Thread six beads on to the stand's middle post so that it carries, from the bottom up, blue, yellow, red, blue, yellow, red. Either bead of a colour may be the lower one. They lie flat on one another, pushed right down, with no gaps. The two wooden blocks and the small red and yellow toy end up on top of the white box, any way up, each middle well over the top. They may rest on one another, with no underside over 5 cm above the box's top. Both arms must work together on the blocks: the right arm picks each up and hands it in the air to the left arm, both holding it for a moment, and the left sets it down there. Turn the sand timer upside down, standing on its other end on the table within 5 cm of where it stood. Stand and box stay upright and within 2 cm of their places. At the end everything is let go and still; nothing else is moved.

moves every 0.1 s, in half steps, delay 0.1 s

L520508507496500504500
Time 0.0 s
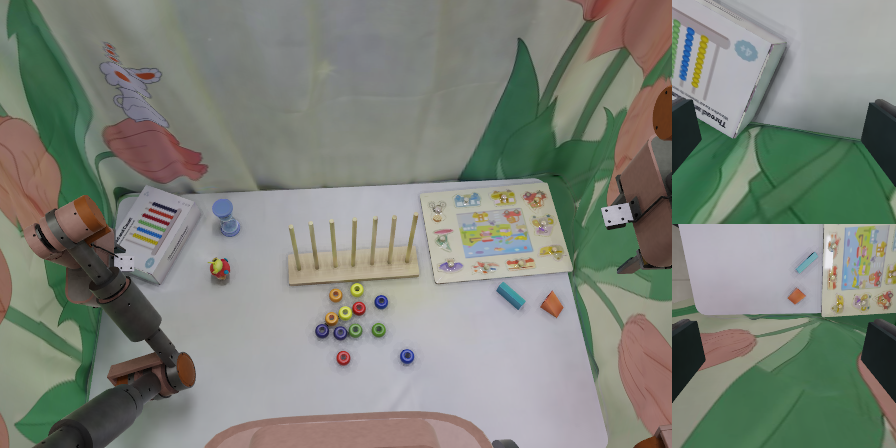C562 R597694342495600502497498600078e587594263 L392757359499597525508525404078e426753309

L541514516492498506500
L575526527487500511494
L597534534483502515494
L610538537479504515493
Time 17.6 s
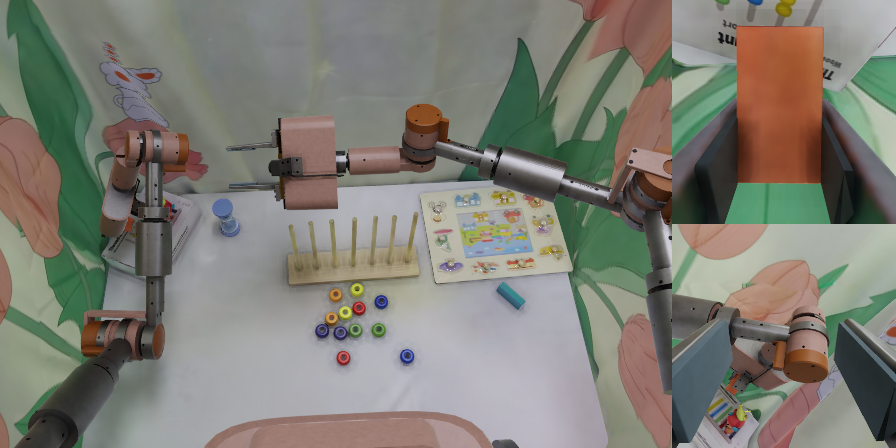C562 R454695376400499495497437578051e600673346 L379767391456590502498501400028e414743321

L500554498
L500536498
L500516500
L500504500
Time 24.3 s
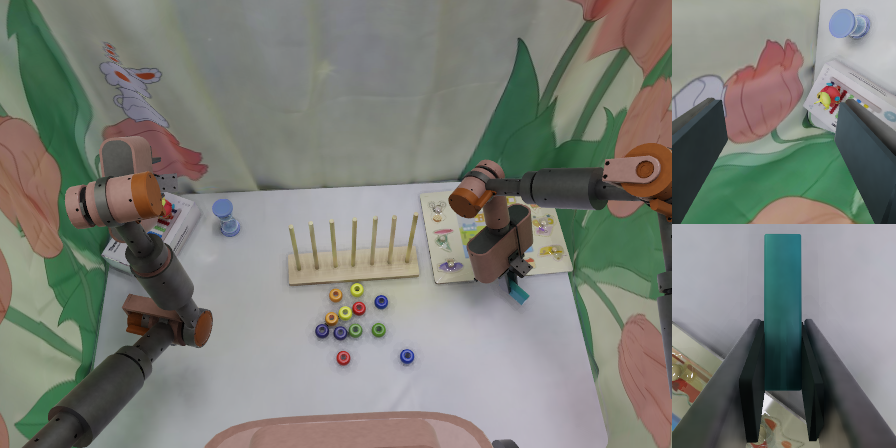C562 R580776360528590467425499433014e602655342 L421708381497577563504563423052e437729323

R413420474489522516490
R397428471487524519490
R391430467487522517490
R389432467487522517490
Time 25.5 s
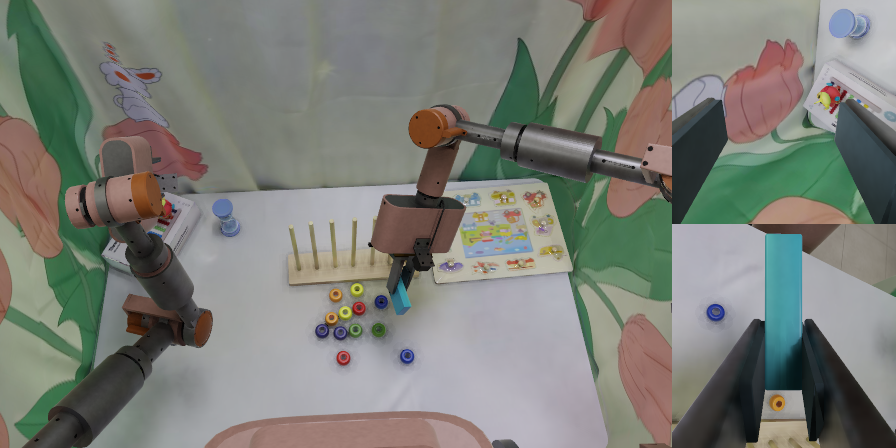C562 R518735340473577442411457483014e598645338 L421708381497577563504563423052e437729323

R383436483485524519490
R380440497485526521490
R380444507485528521490
R381450523483532523490
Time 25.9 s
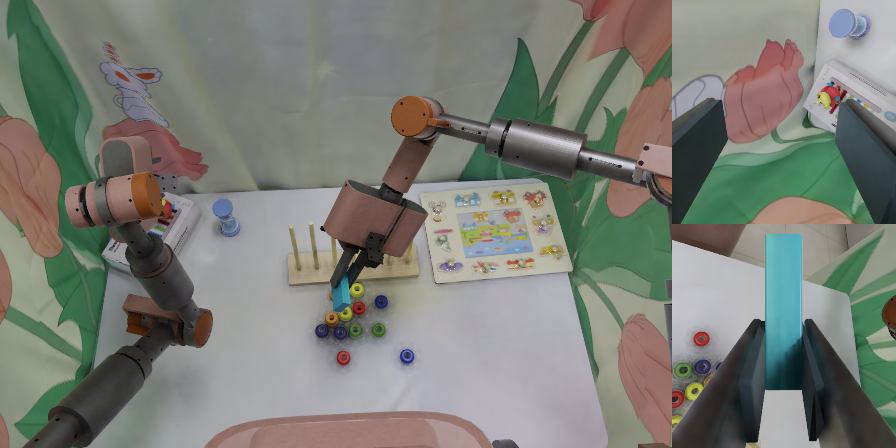C562 R491720338449564443418443508014e594647338 L421708381497577563504563423052e437729323

R380456535481534527490
R386466551477540531490
R389470563473546533490
R396480577473546533490
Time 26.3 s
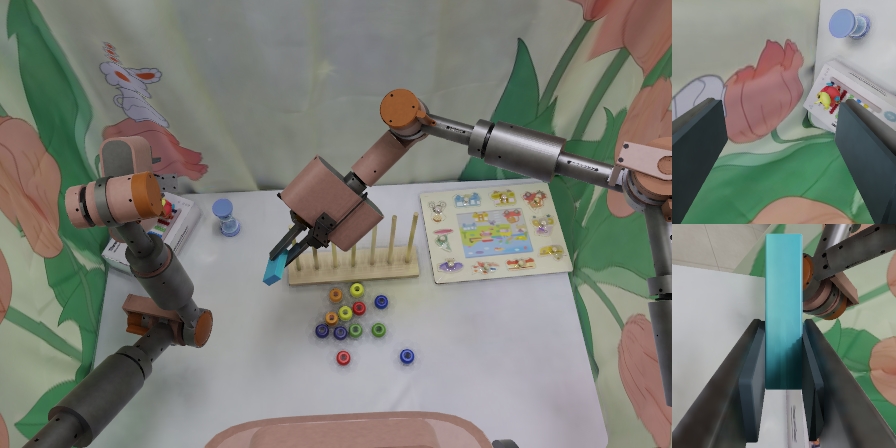C562 R469713346426545451435432535014e591655341 L421708381497577563504563423052e437729323

R402486586475544531490
R410494594475542531490
R414498596477540529490
R422504597477538527490
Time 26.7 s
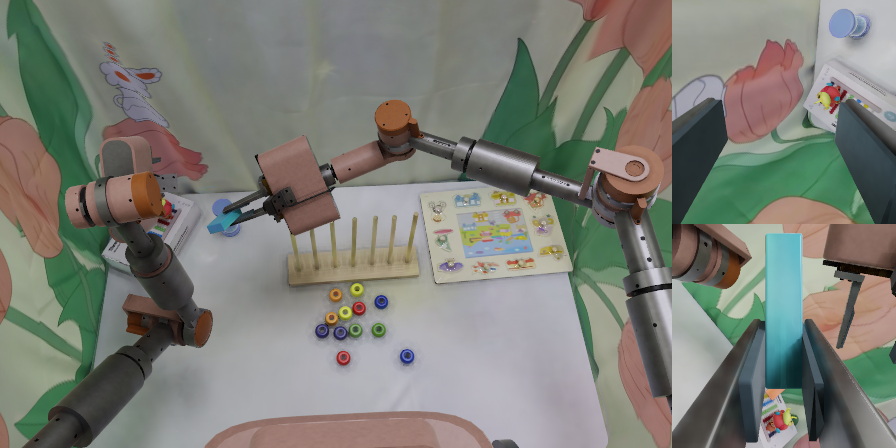C562 R449710365406519472467430563014e588671345 L421708381497577563504563423052e437729323

R426502593479536525490
R447504570483526519490
R462502546489516514490
R481502523494508508490
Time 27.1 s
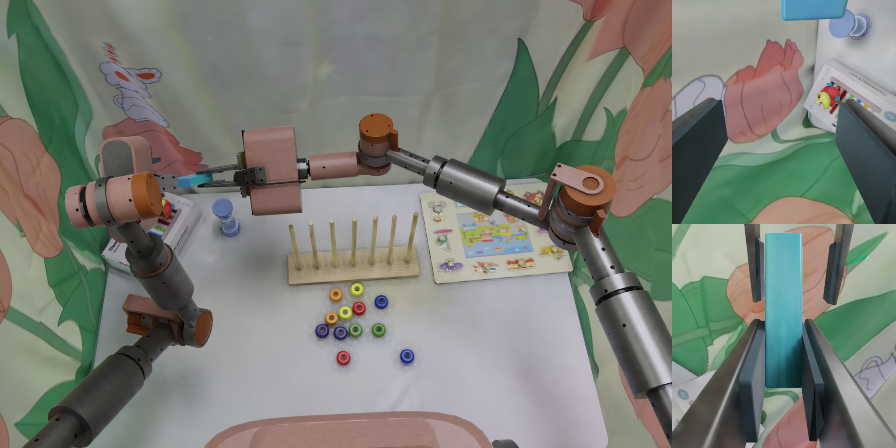C562 R437710382400501492493436576014e579687346 L421708381497577563504563423052e437729323

R494500506
hold
hold
hold
R480504499 L500500500500500500486
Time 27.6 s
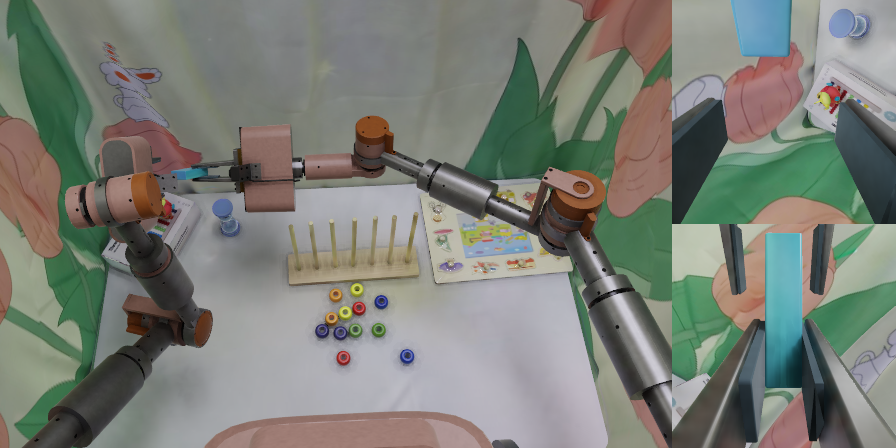C562 R435710384400499495497437578014e575690345 L421708381497577563504563423052e437729323

R460508498 L500500500500500500486
R450510494 L500500500500500500495
R448508496
R456504496
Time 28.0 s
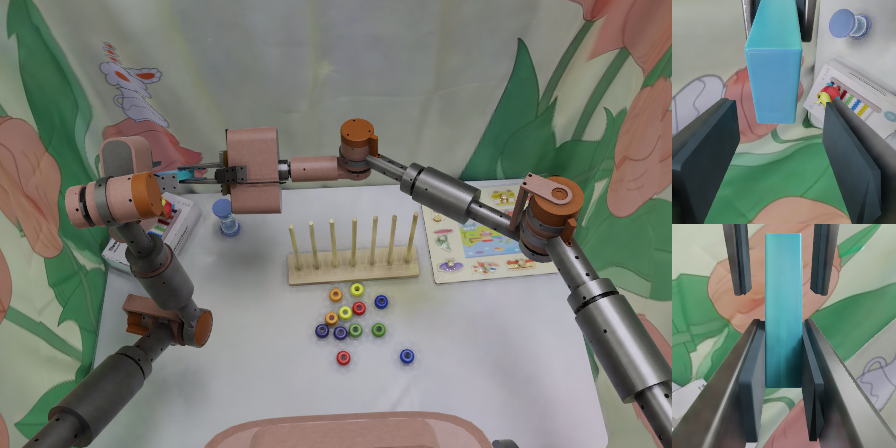C562 R428712384400499495497437578014e569691343 L421708381497577563504563423040e437729323

R464502496
R482500499 L500500500500500500460
R494496500 L500500500500500500460
L500500500500500500480
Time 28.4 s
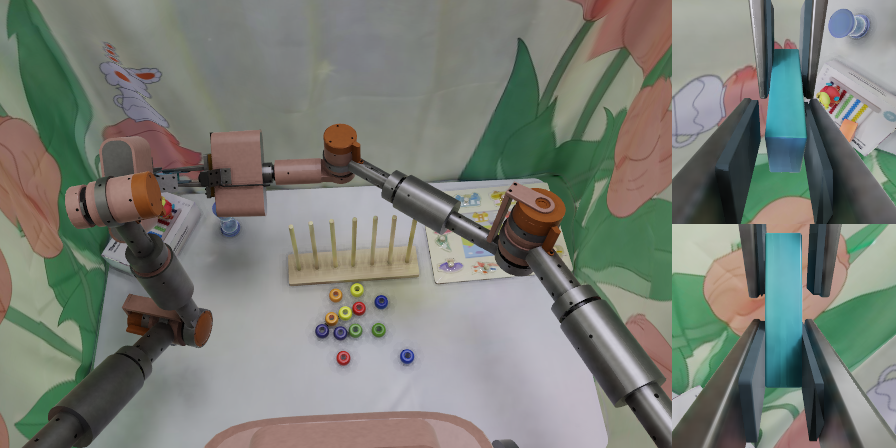C562 R422713383400499495497438578014e563696341 L421708381497578563504563422017e437729323

L500500502500500500487
L500500502500500500487
L500498500500500500487
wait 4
R500500500500500500523
R500500500500500498523
R500500500500500500513
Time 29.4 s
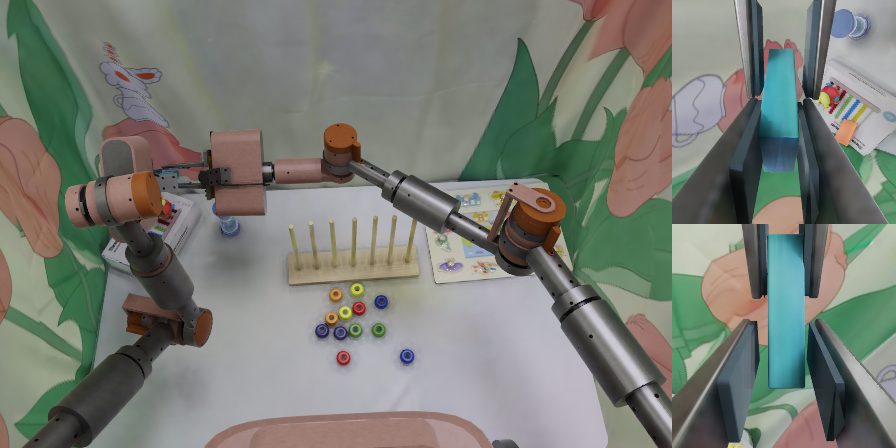C562 R422713383400499495497438578030e563696341 L421707381497578563504563423014e437729323

hold
hold
hold
R520500503
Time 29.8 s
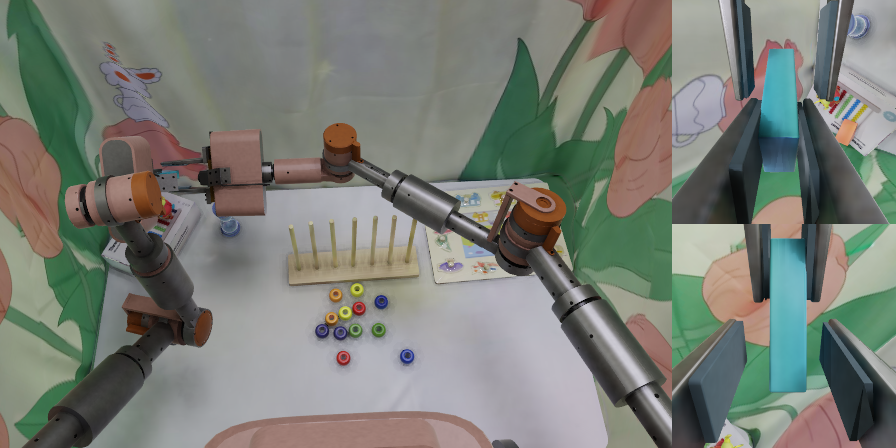C562 R422712383400499495497437578036e564696341 L421707381497578563504563423014e436729323

R540500504
R570498505 L490524502494502506490
R590496504 L480546501487506511490
R602480501 L464578500477510519490
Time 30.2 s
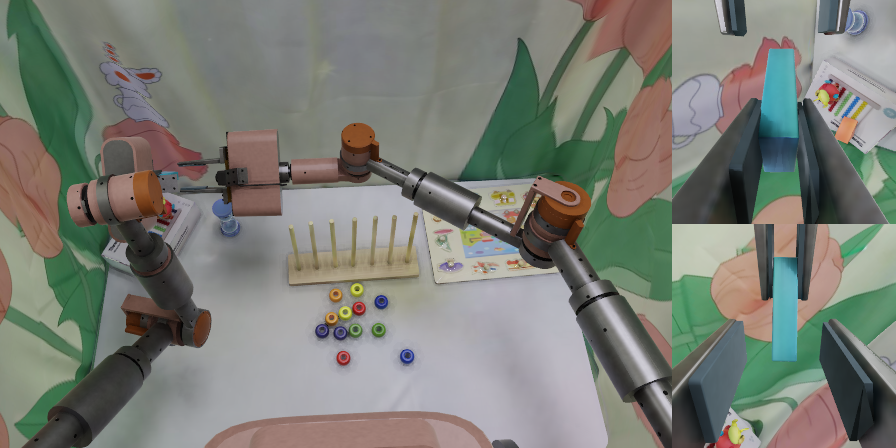C562 R434712383400499495497437578036e578695345 L419711381495580560500560420014e434732323

R602464495 L452600502469512527490
R594458492 L446614502465512530490
R586458492 L444620502465512530490e465554472
R562468495 L444620502465512530490e473552469
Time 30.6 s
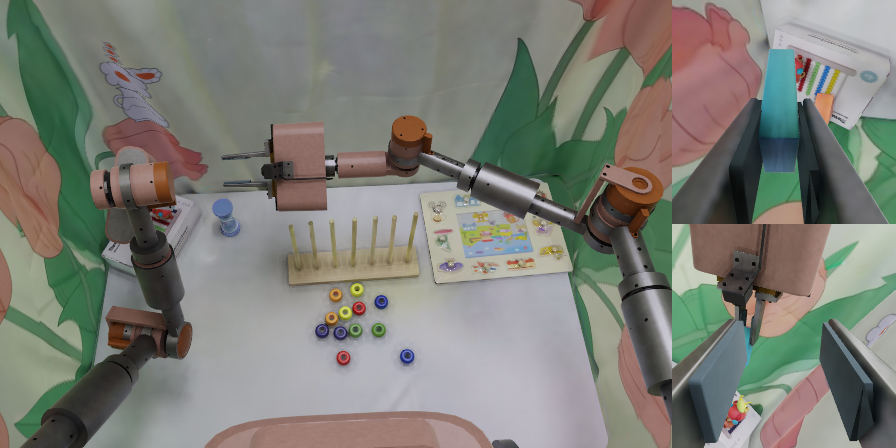C562 R453704381400499495497437578036e597691347 L409733382482589541480538410014e425741319

R542478498 L446620502465512530490
R520490499 L446618502465514532490
R506496500 L446616500465514530490
L462596498475508521490e491532472
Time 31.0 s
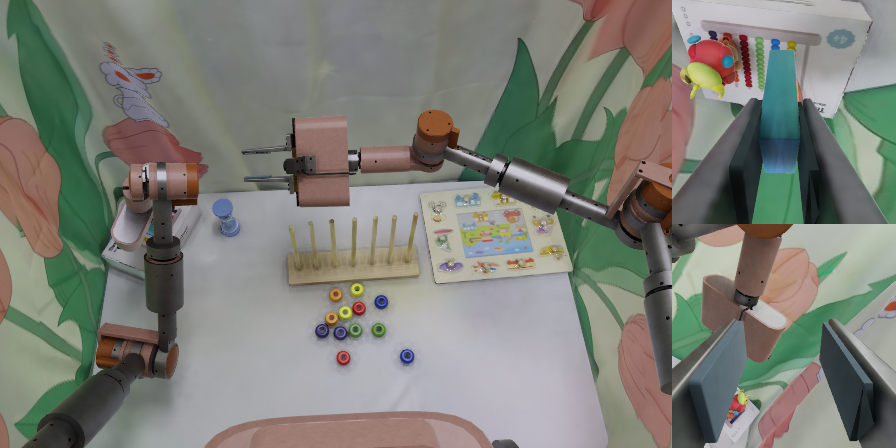C562 R458701381400499495497437578036e605687347 L400755383468592524467513406014e419749314

L476580499485504513490e509528470
L492554500494502506490
L498538498
L500518498
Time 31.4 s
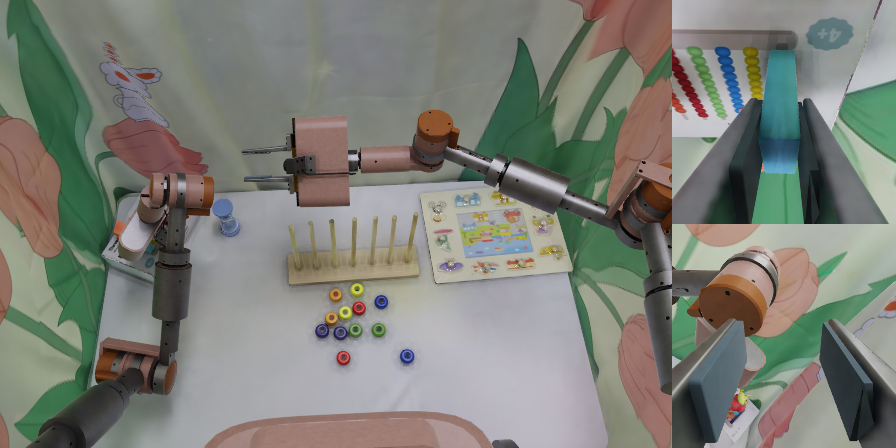C562 R458701381400499495497437578036e605687347 L395769383460590516464500407014e418754309

L500506498
L502504500
L502504500
L502504500
L502504500
L502504498
L502504500
R508506490506500490500 L502504500498500498514
R515514481513498483500 L502504498498500498514
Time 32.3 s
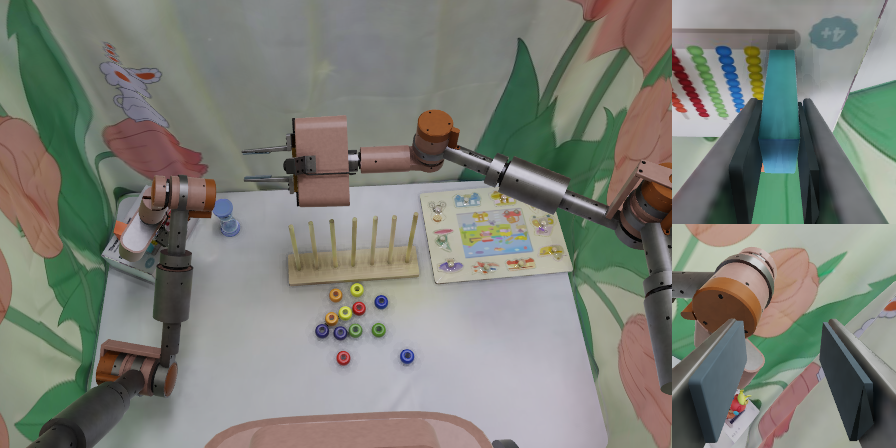C562 R459702381400501495495437577036e606684347 L395770383460590516463501407021e418755309

R523522469523496473500 L508478496500500500507
R532530459528494463500 L516452493
R538532452532494457500 L532416495508500494500
R540534452536492456500 L544390498514498491500
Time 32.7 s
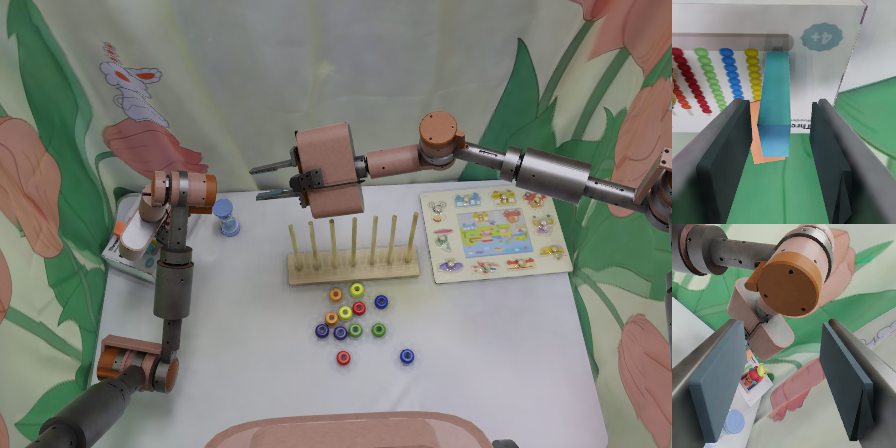C562 R463707374403522494480428567036e607668344 L397764381461591516464501407028e419752311

R540536450538492454500 L556378510531496479512
R540536450536492454500 L561378521545496468512
R538534454534492457500 L563378523552496464512
R536530460532494459500 L563378523552496464509
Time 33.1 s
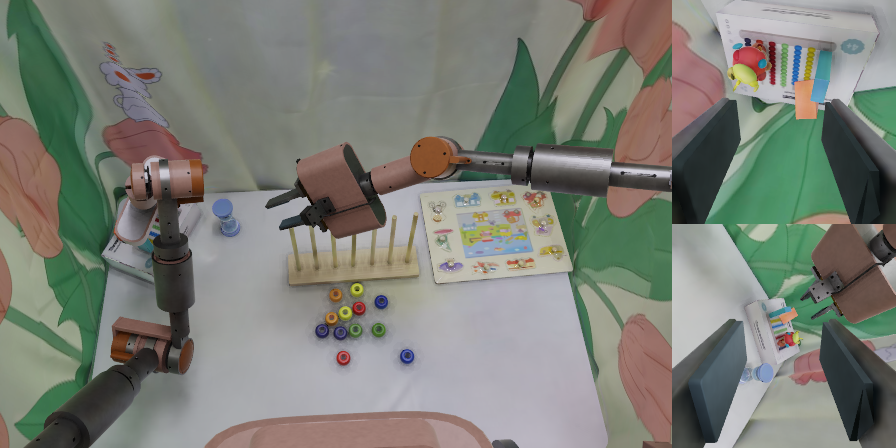C562 R471714364415552498453425547036e603640334 L408740384475589537469529409042e427744316

R525522469523496471500 L561382521550498466511
R517514479517496481500 L557388521548498466509
R510508490508498490500 L543416514535498476506e512484507
R502502498 L530442509523500485500
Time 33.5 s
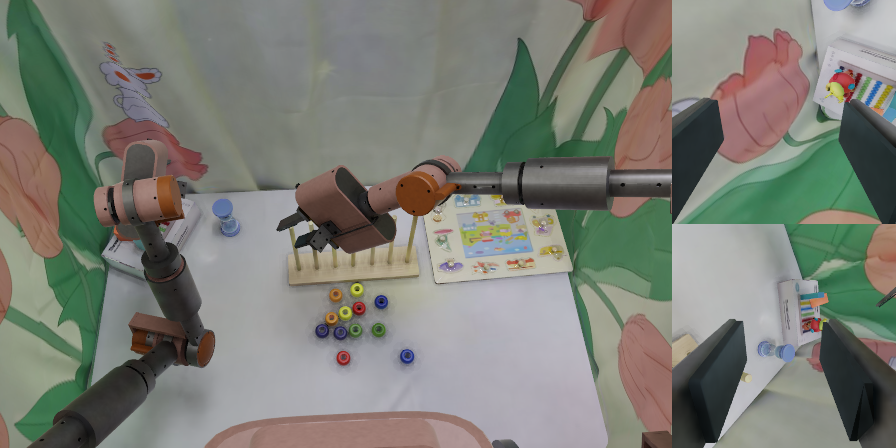C562 R476718358426567505438430534036e594624323 L421715388495574567484566427059e436738318

L516472505510500492500
L504490502
hold
hold
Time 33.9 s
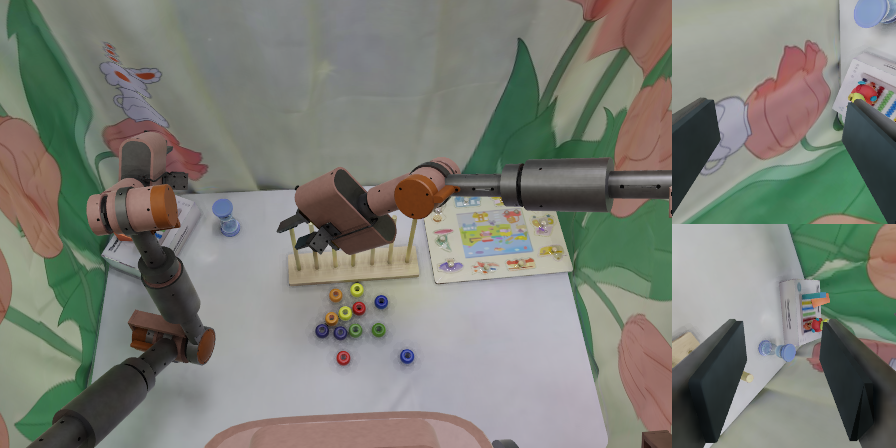C562 R476718357426567505438430534036e593623322 L423711389497571571486570430059e436737318

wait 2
R498500500e500500500
R494498498502500502500e498502502
R484498497504498506500e496504502
R476498495506496510500e492506506
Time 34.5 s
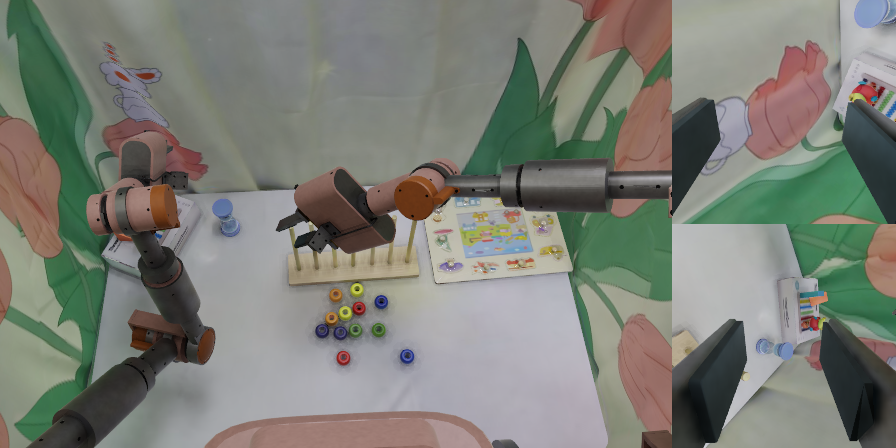C562 R475718358426567506438428533036e593623323 L423711389497571571486570430059e436737318

R472496495507500512500e492508508
R470498497509502512500e492510508
R468500497511500513500e488512509
R468502501513502513500e485514511
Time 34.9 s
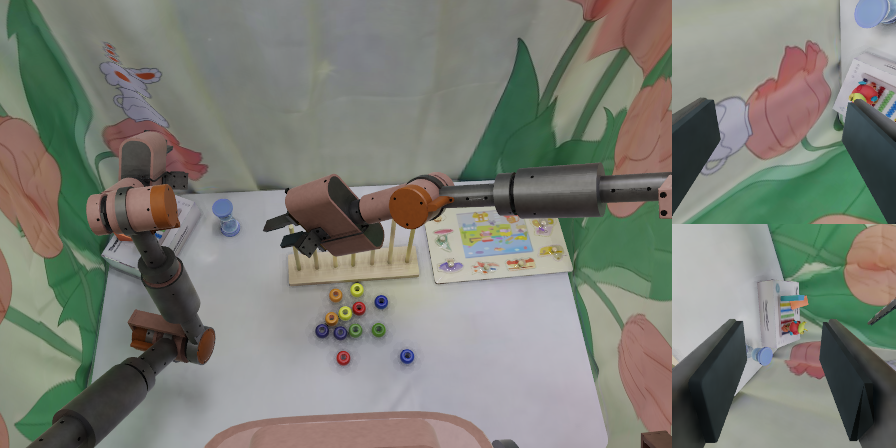C562 R469717358420559510445421526036e591625324 L423711389497571571486570430059e436737318

R472504507515504513500e485516513
R476508509520506509500e485518513
R481516513520508507500e481518513
R491524518516514503500e483522515
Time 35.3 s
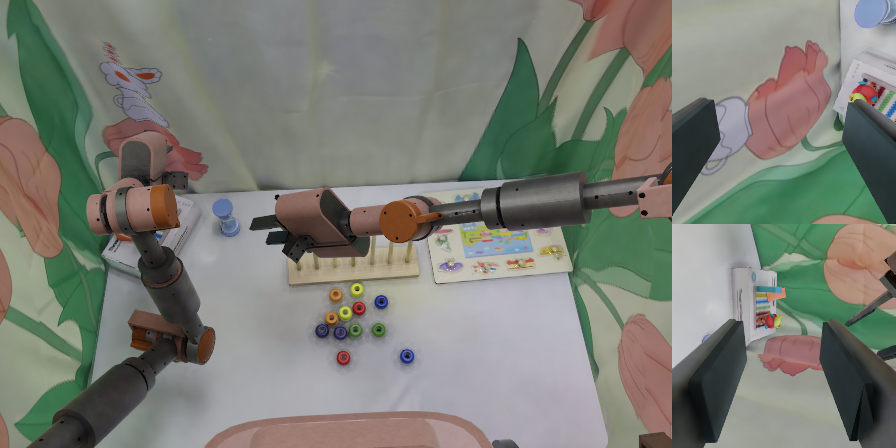C562 R464718360416550520452414516036e588628326 L423711389497571571486570430059e436737318

R501532518522514497500e483522515
R511540519518518493500e481522513
R523548517521516485500e481522513
R535556516519518479500e481522513
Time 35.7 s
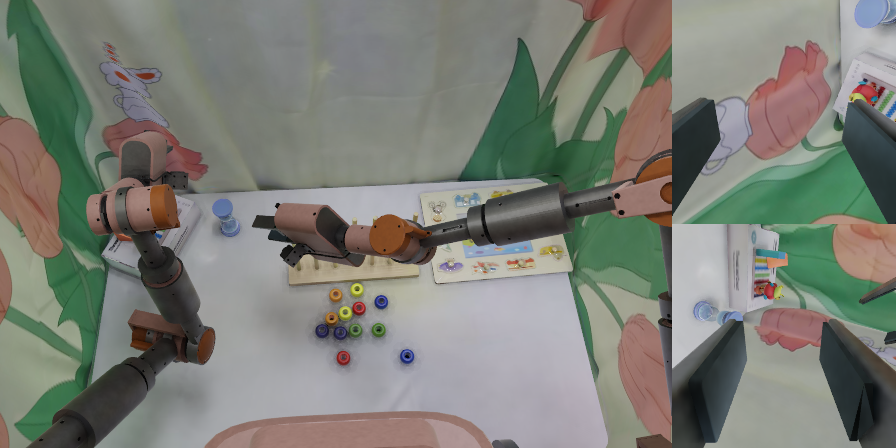C562 R465725364421549537450414506036e584632329 L423711389497571571486570430059e436737318

R546564510517518473500e481524513
R554570502515514467500e481524513
R564572497514512463500e481522511
R573572489512512460500e481522511
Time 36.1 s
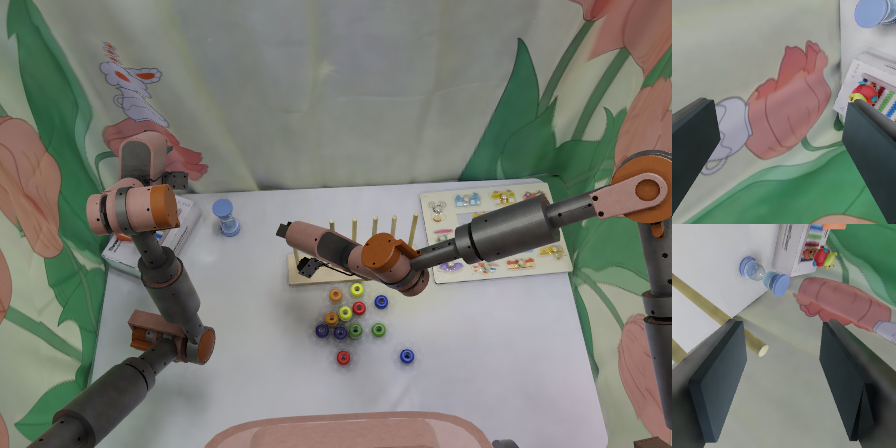C562 R475738367438558553432427500036e581637331 L423711389497571571486570430059e436737318

R579570481508508456500e482522509
R581568474506504454500e484522509
R583560470504504454500e484522509
R582554464500500454500e486520507
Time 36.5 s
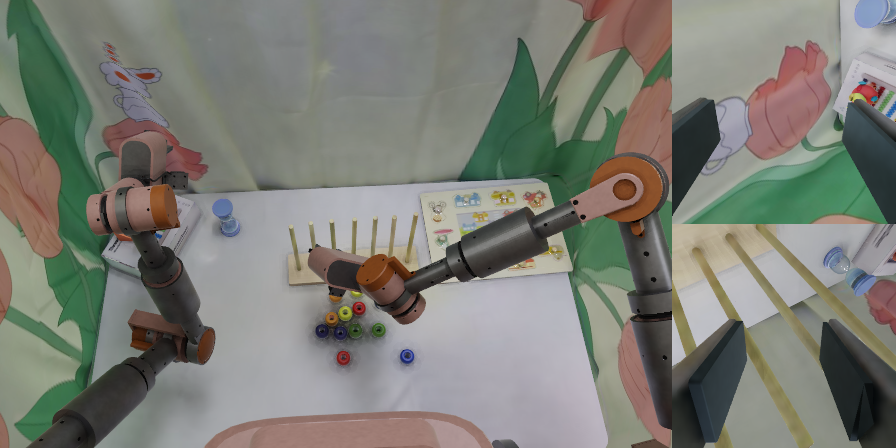C562 R492752364462570560412453499036e577641333 L423711389497571571486570430059e436737318

R578546461498498458500e488518505
R574538463498498460500e488516505
R566532463496496464500e488516505
R554524466495496470500e490512504
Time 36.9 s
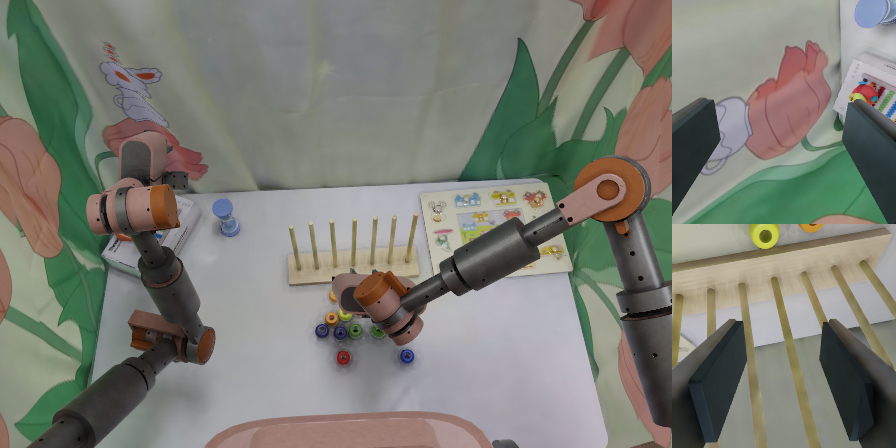C562 R509761357485579559402483498036e575644334 L423711389497571571486570430059e436737318

R545516474497498476500e492510504
R531512479497498482500e494508502
R517508487496498490500e498504502
R506502494e500500500
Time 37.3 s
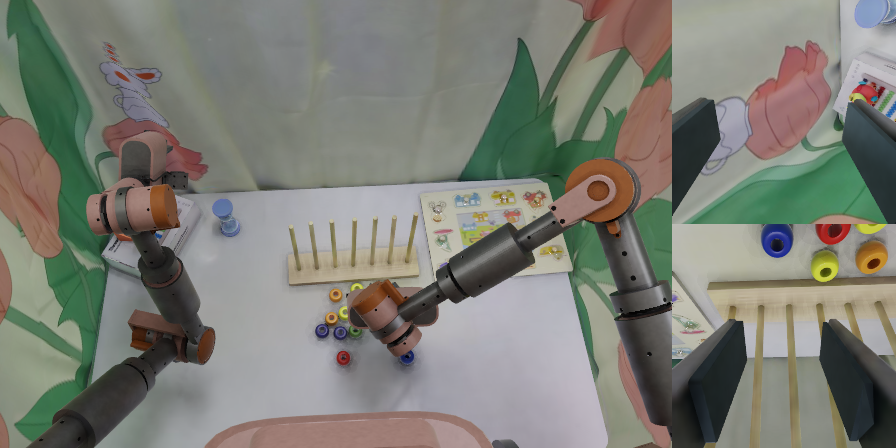C562 R517764351497582557400499495036e573646335 L423711389497571571486570430059e436737318

hold
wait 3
L498504500e500504498
L488510503502494500500e498512492
L473518511504484500500e499524484
